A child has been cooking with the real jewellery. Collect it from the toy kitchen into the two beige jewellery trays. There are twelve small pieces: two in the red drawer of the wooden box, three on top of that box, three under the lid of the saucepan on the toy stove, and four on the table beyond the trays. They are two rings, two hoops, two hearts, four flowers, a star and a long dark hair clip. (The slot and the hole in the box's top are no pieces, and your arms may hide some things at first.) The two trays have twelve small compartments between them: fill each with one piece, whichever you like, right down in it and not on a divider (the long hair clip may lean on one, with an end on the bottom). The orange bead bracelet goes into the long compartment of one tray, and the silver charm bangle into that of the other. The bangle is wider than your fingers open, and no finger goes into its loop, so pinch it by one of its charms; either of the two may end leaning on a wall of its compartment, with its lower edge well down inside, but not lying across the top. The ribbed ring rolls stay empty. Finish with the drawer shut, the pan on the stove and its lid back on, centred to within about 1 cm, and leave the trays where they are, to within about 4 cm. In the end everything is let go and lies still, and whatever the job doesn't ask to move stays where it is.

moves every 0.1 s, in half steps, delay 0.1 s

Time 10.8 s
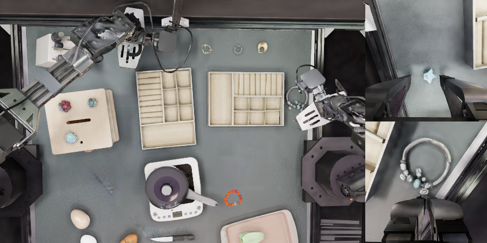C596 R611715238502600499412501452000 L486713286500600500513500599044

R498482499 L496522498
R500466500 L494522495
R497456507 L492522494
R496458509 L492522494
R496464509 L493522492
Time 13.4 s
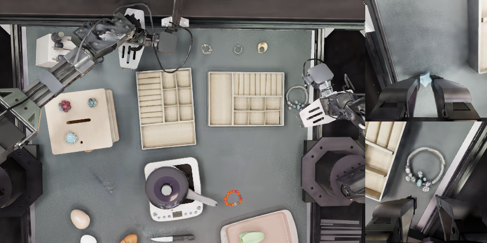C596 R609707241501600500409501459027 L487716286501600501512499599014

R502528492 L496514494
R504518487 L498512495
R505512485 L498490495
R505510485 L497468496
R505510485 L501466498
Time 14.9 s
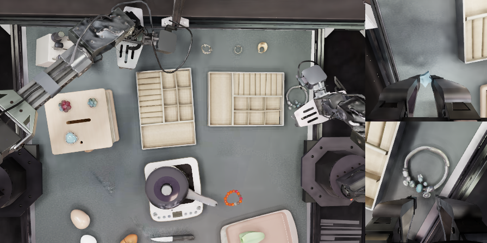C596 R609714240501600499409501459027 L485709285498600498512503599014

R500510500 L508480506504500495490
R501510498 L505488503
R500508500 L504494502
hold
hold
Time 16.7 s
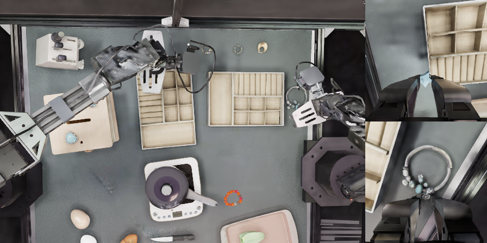C596 R609715239501600499409501459013 L500703269500600500502500600014

R505502503 L546494438500492500490
R505502503 L542496440499492502490
R505486503 L539504443499494502490
R505474503 L530512452499494502490
R505464504 L523520462498494504490
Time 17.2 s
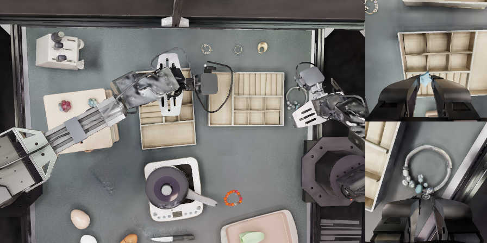C596 R609714239501600498409501459013 L510700256501600501495499600014

R499464511 L517522470498494504490
R498466514 L508530479
R498468514 L499536488
R498470514 L492540494
R497472516 L487544494499500506490
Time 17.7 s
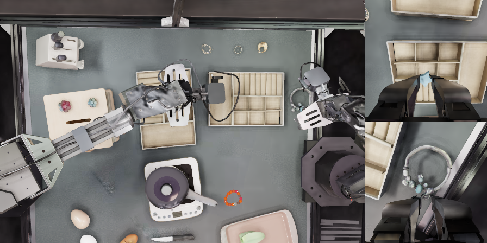C596 R610709238502600497409501459013 L514701251502600501492499600014

R498474514 L487542494498500508490
R498474514 L487544494498500508490
R498474514 L486542493497500507490
R498480514 L486538493497502507490
R497486516 L487532496497500505490
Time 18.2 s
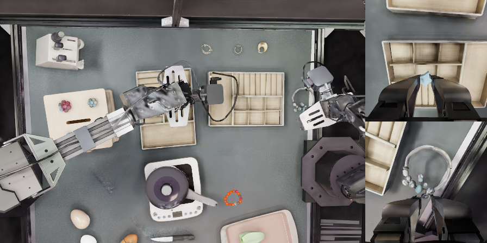C596 R610706238502600497409501459013 L514704250502600501492499600014

R498490514 L488528497499500506490
R498490514 L488526497499500506490
R498490514 L488524497497502505490
R498490514 L487524496497502507490
R499492511 L492520498
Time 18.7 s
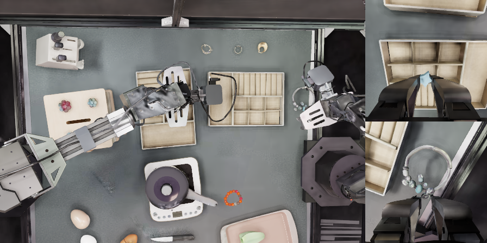C596 R609705238502600498409501459013 L513706250501600501492499600014

R501496507 L494512499
R500498504 L496506500
L497502501
hold
hold
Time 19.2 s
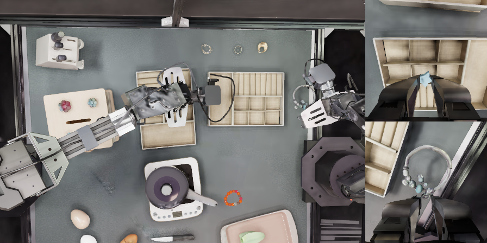C596 R609704240501600499409501459013 L512708249499600500492500600014

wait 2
L502510501
L502522501
L502528501
L499534502503498499490
L498522499
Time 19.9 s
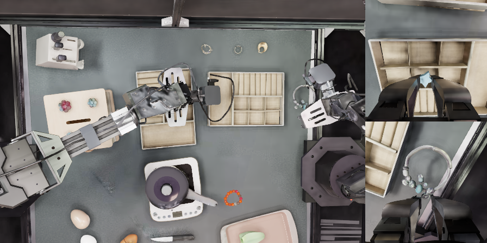C596 R609704240501600499409501459013 L513712250499600500493500600014

L498512499
L498504499500498500514
L498502499500498500508
L498504499499498502506
hold
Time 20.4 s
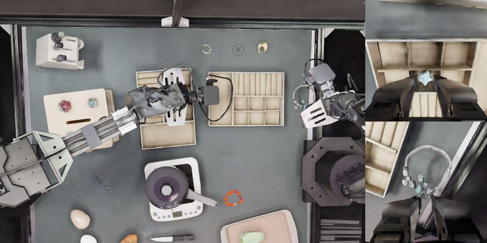C596 R609704240501600499409501459013 L513714250499600501493499600023

hold
hold
hold
R482498500500504496490
R461496503502508492490
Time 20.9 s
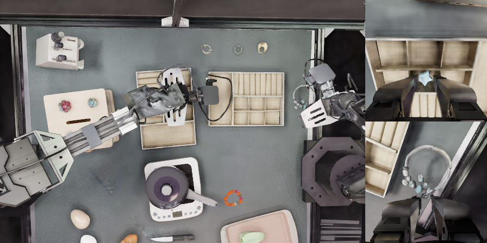C596 R609704240501600499409501459013 L512714250499600501492499600022

R437494503501510489490 L502478501
R422492505502510487490 L501458503
R425492504502510487490 L503444504
R423492503502510487490 L485432504501500494519
R420492504502512487490 L463428502501500494519
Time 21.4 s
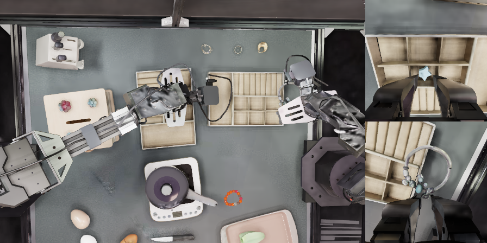C596 R597703241509600501406508468013 L511712249496600500492500600022

R422492505502512487490 L449432500503500495511
R424492506503512488490 L437440503
R425492504504512487490 L431444500
R423490503504512487490 L427446500
R446492501503508490490 L447462499
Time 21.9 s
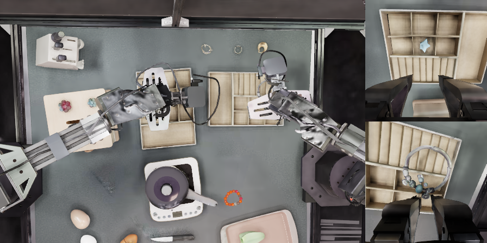C596 R579701243519598501404519480013 L500698248499600501492499600040

R446492501503508490490 L447462499
R438490504503510490490 L439458497
R426488502503512488490 L428450498
R446490501503508493490 L446464501
R446490501503508493490 L445468498
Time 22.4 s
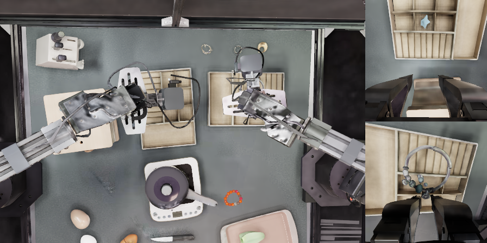C596 R567700244527596500404526487013 L489690248499600501492499600040

R438486504503512490490 L437464496
R426486502503514488490 L426456497
R445488498504508491490 L445470498
R457496497503506493490 L444472497
R461504499503508493490 L436470496
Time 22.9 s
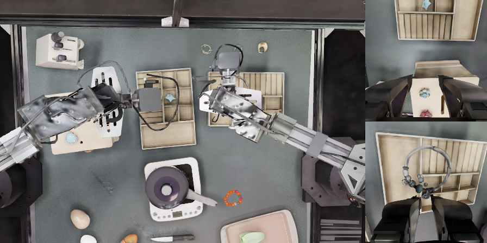C596 R554699245534594499406534496013 L476682247500600501491499600040

R461508499503508493490 L430466497
R477524493504504497490 L449504500
R493538492 L470542501
R501528494 L486542502
R505512494 L493524501
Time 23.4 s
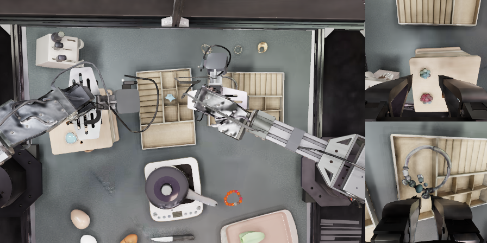C596 R548705245536593499407536500013 L466680247501600502491498600040

R506500492 L495514502
R506498492 L496512500
R505496494 L496512500
R503496493 L496512500
R503508495 L495510502
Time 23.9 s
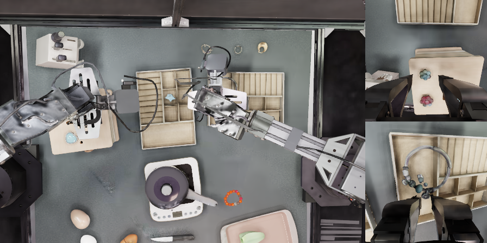C596 R549707245536593499407536500013 L466681247501600502492498600040

R502518496 L497506501
R501528498
R501536498
R501526498
R501512498
